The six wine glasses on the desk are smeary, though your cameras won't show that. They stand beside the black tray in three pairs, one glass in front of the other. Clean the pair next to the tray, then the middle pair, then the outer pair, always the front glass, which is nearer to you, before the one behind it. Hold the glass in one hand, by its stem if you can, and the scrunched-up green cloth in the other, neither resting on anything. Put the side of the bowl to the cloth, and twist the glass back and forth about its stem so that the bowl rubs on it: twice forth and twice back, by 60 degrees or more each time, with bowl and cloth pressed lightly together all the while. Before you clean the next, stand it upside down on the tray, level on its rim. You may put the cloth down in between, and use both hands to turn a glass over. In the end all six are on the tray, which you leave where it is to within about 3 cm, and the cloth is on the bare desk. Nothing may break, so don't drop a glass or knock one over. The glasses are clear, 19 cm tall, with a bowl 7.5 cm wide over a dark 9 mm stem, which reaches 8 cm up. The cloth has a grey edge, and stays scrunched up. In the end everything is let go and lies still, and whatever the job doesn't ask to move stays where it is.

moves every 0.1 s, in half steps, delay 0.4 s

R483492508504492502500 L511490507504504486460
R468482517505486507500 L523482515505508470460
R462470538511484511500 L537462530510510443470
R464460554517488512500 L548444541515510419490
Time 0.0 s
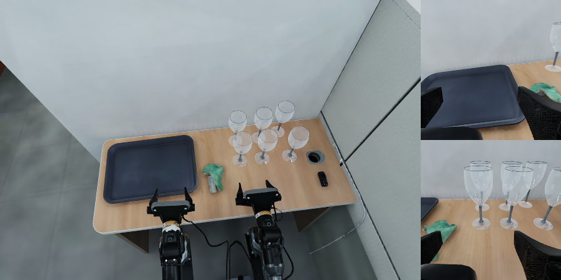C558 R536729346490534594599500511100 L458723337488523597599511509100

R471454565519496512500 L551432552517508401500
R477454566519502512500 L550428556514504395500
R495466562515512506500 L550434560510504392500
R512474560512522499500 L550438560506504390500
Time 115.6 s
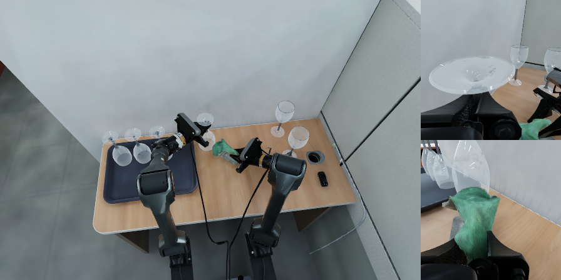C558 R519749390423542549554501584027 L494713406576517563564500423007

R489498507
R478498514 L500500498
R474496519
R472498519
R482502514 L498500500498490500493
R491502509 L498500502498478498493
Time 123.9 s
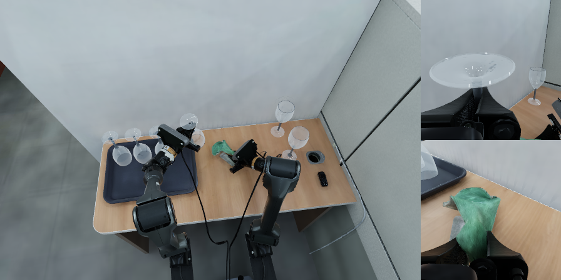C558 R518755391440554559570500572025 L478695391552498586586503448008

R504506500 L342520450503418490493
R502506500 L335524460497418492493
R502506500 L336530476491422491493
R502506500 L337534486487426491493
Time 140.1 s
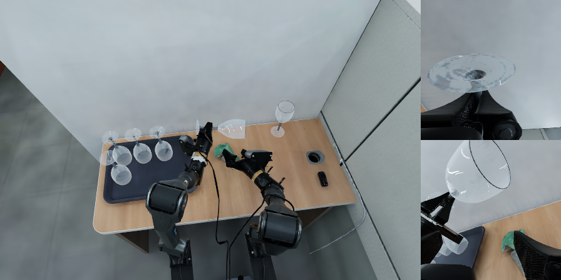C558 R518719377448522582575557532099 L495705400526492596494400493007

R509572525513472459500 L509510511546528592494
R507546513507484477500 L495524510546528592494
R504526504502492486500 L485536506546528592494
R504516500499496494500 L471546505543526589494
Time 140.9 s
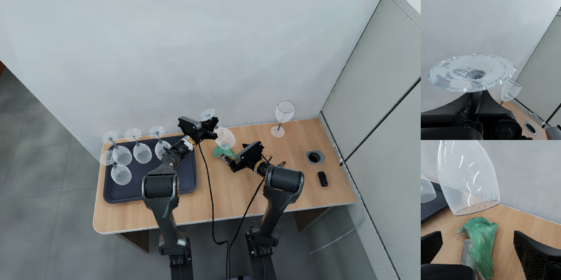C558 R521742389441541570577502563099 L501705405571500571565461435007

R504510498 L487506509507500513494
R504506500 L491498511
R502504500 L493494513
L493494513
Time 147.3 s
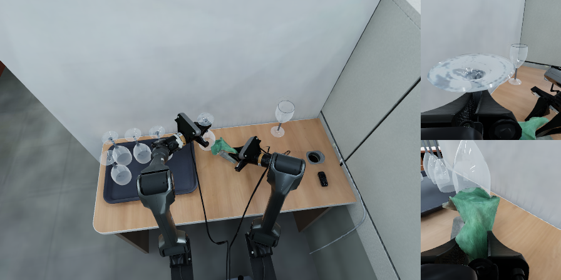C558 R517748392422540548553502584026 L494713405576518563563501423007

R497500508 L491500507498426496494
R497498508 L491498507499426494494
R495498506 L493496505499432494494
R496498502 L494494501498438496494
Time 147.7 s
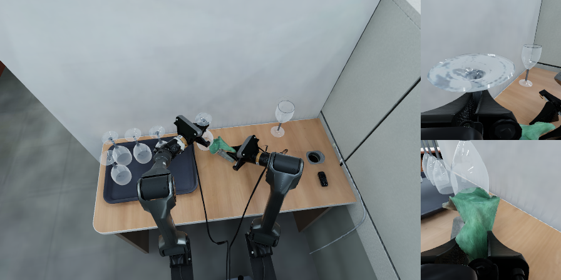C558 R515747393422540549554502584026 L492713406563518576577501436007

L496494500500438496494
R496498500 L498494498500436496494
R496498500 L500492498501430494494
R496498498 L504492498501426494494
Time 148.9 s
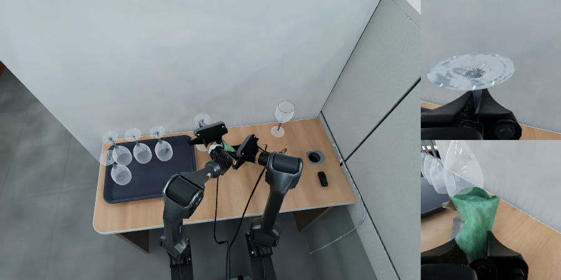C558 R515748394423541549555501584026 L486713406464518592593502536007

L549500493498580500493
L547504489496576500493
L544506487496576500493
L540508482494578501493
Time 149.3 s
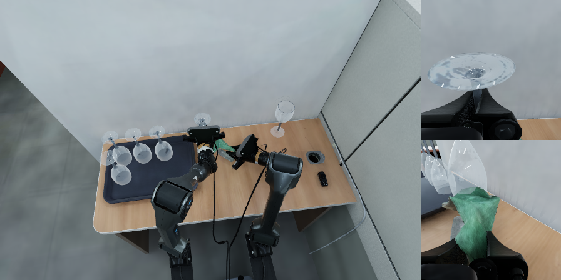C558 R515747394423540549554501584025 L487712407497516599600500503007

R504500502 L538506484496584500493
R504500502 L534506484496588500493
L526504483496576500493
L518504482496560500493
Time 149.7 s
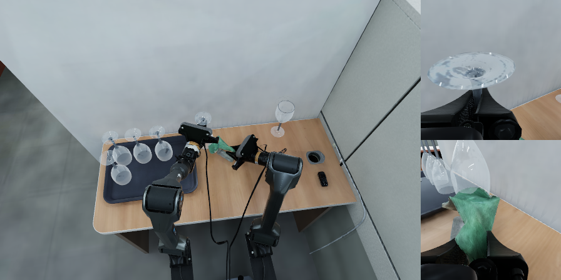C558 R514747393422540548553501584025 L490712407534516593594502466007

L512504485496526498493
L509504491496496496493
L502502498496462496493
L498502502496438496493
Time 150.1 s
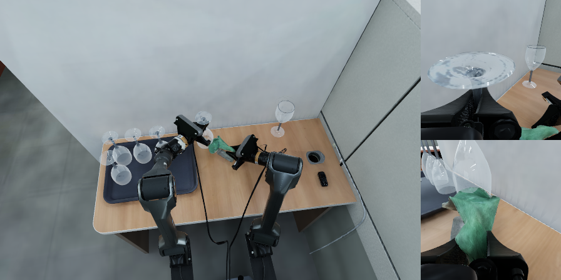C558 R514747393422540549554501584025 L491712407567517572573502432007

L498502504497428494493
L496500504497428494493
L496498502499432494493
L498496500498438496493
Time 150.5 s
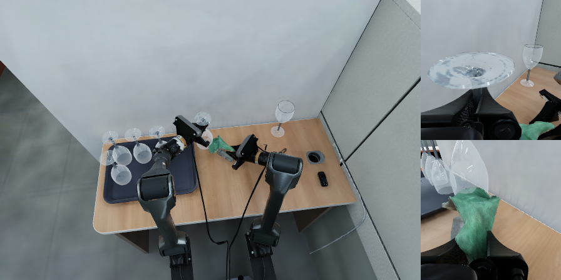C558 R515747394423540549554501584025 L491713406563517576577502436007

L498496500500438496493
L498494500501436494493
L502492498501430494493
L504492498501424492493
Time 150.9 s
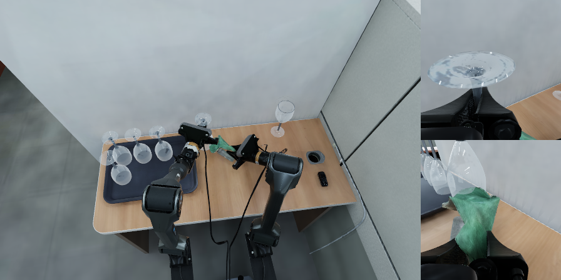C558 R515747394423540550555501584025 L489714407527518595596501472007

L512494497501438494493
L517496494500454496493
L525496497502490496493
L534496502502518496493
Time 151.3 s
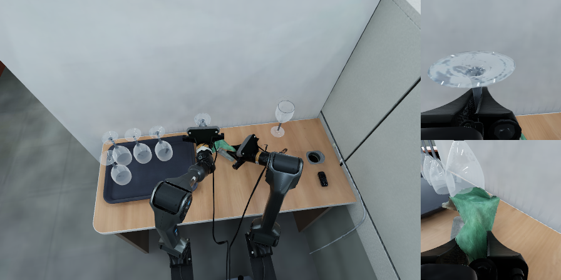C558 R515747394423540550555501584025 L487713407489518598599501511008

L544496505502552498493
L548496503502576498493
L550496501502586498493
L549498497502586498493
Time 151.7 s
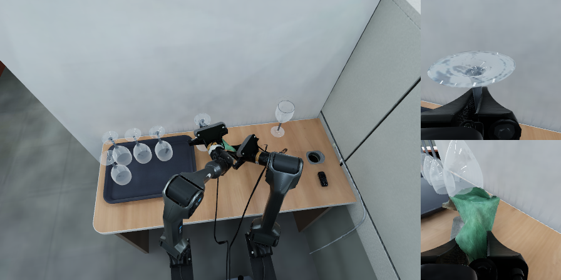C558 R515747394423540550555501584025 L486713406464518592593501536008

L547498495500580500493
L545502491498576500493
L542504486496576502493
L538506484496578502493
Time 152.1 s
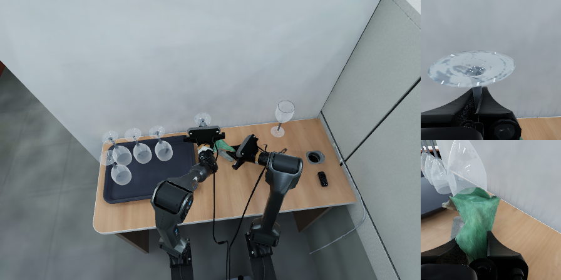C558 R515747394423540549554501584025 L487713407491517598600500509008

L536504486496584500493
L532502485496588500493
R517500492 L524502485496574500493
R532500479 L516504482496560500493
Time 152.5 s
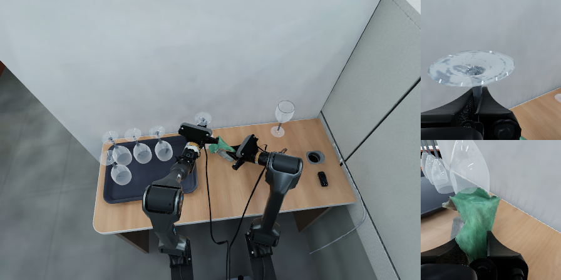C558 R515748393423541549554501584025 L490712407534516593594502465008

R530500481 L514504485496536498493
R520502486 L509502491498520498493
R509504491 L504500496500508500493
R505504492
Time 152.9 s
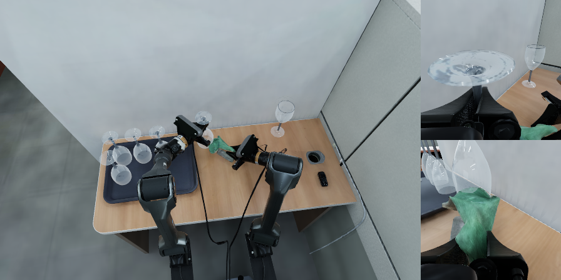C558 R515747393422540549554502584025 L492713406567517572573502431008

R505504492
R505506492
R505504494
R504504496
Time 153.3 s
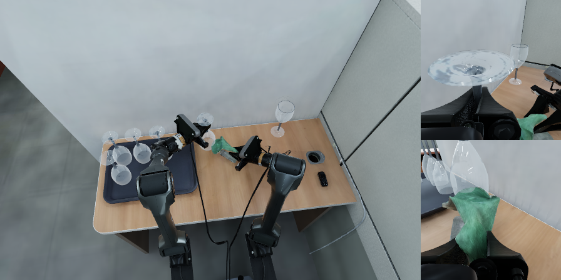C558 R518747392422539549554502584025 L494713405575517563564500423008

hold
hold
hold
hold
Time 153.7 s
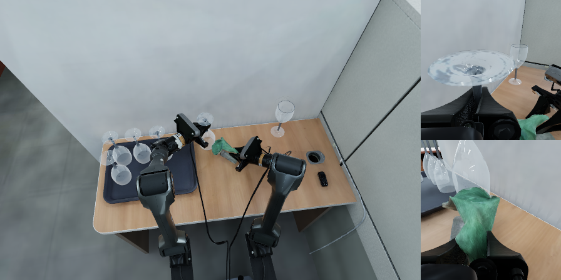C558 R518747391422540549554502584025 L493713405576517563564501423008

L483488508502498498493
L468476517504494496493
R497510506497510494490 L462444502513476489493
R497520512493520489490 L464418480520462484493
R500538514488534481490 L450408446524440479493
R503552512483542476490 L434410424526426479493
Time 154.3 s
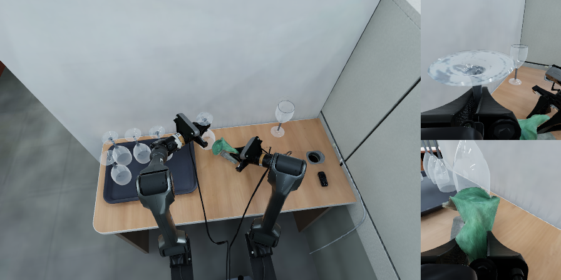C558 R518747391422540549554501584025 L492712406576517563564501423008

R510550505481538476490 L412448402518418480493
R512544497482532478490 L397482392510418483493
R513534493486524484490 L383520391500418486493
R511526491487518487490 L375544394493420487493
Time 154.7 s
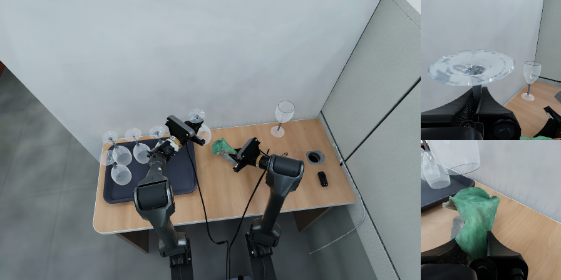C558 R518751391431547555563501578025 L485700401561503580580500439008

R508516497493512491490 L367562407487422489493
R504508500496506496490 L362570416483424490493
R502504502 L355566442479426494493
L351558462476426495493
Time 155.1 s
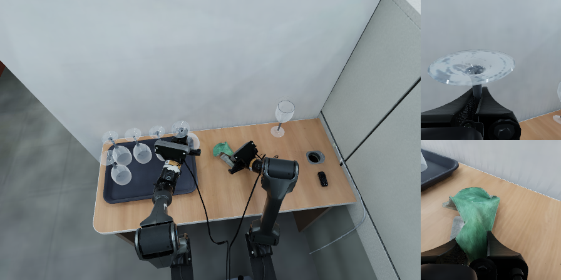C558 R519757390446559560575501567025 L469696383519493598598494481008

L346550491472424499493
L342550511470422503493
L364558515470434503493
L388566508472444503493
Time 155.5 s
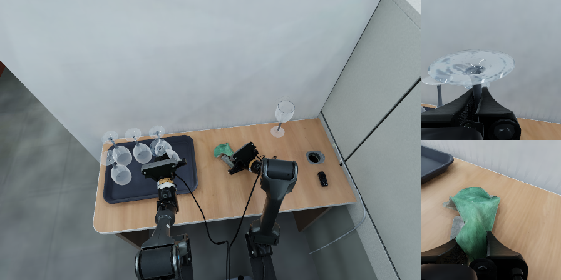C558 R520758390449561561577500564025 L447705371476501597596489524008

L436570501482468502493
L472570499492486503493
L494552499
L504538500
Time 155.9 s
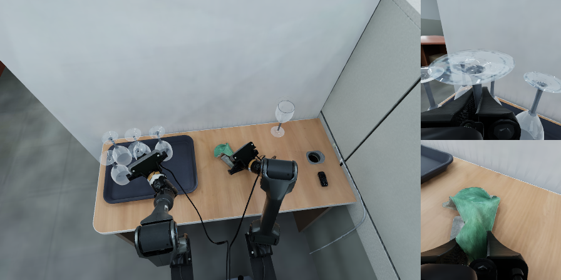C558 R520759390449561561577500564025 L423714372439516578578495562008

L506520501
L506510499
L508504499
L508504499
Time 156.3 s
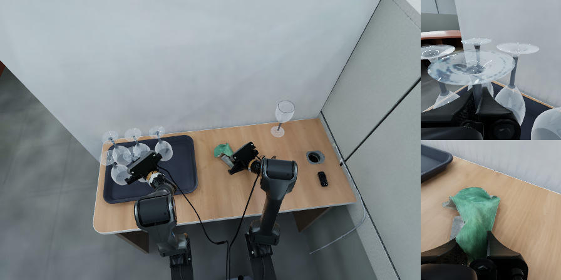C558 R520759390450562561577500564025 L417725372431520569571499571008

L506504499
L506504499
L506504499
L504502500
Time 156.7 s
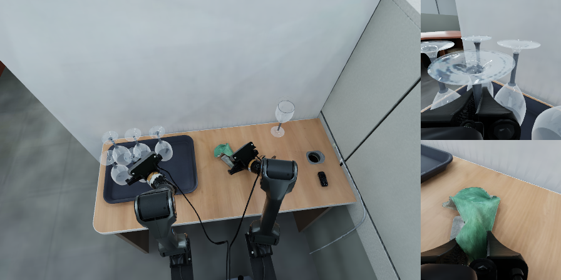C558 R520759390450562561577500564025 L417726373431519569571498571008

hold
hold
hold
hold
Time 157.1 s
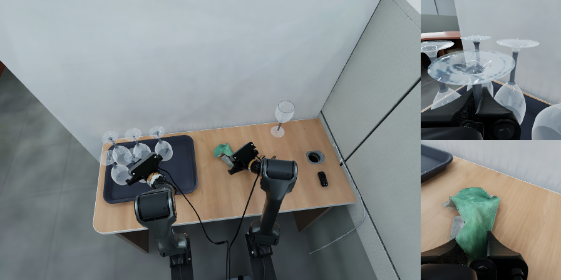C558 R520759390450562561577500564025 L417726372431519570571499570008

R500500500500500500540 L500502498498500500540
R500498500500500500540 L502502498498500500540
R500498500500500500540 L502502498498500500539
R500498500500502500540 L502502498498500498519
R504474496509502507532 L520496484500500498506
R507448495517500514518 L538492468
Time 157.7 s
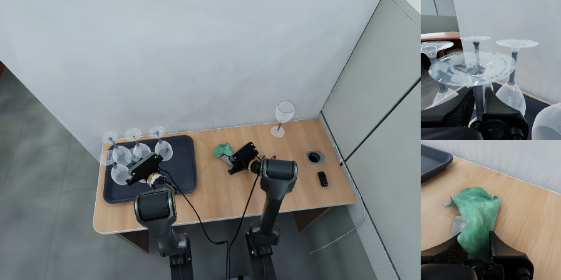C558 R520759390450562561577500564042 L417726372431519570571500570026

R516422498526504519505 L553490454503500494500
R526408501532508522500 L558490446507500491500
R559410529531524513500 L565488473527506471500
R592416556529542507500 L570486502543510452500
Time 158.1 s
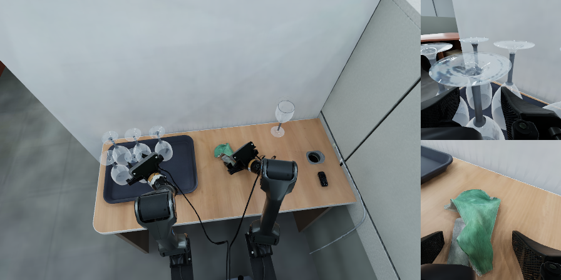C558 R520758390450561561577500564095 L418726372432518571572500569055

R623422574524558503500 L580484527558514434500
R644420582522566500500 L587482536563518424500
R657422572518570502500 L591482534562518416500
R663422558515572506500 L595480535560522414500
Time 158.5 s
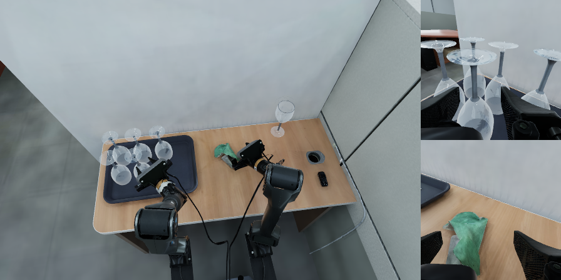C558 R526744393451545574582497557099 L429723366436518574574489567055

R657424539515570510500 L599480531554524411500
R650424527515566514500 L601478529550526409500
R619438513511552513500 L604478524543526406500
R592452506509540511500 L606478520539528404500
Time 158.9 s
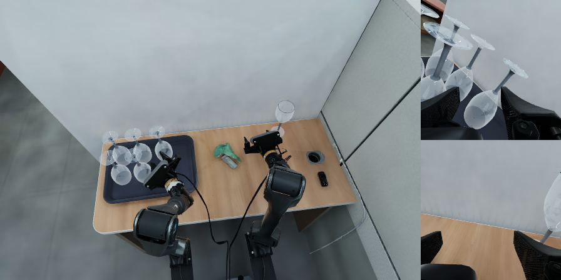C558 R548732406480535591597493524099 L443721371450515585564440548055

R552472502505522507500 L607478514533528401500
R528484499502512502500 L610478510529530401500
R514490500 L604478503523528404500
R508490499 L599478499518528409500
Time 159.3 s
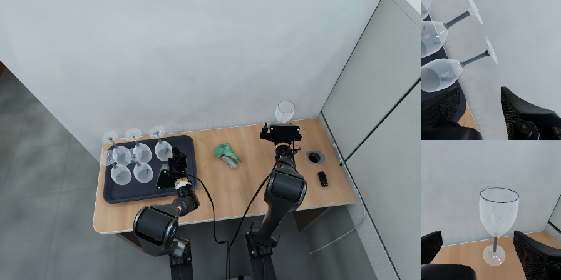C558 R569722411511529595599499489099 L460718375468512594528406521055

R506490499 L579484499510522429500
R506490501 L561486499506518444500
R504492500 L536490500503510468500
R504494500 L520494502502506484500
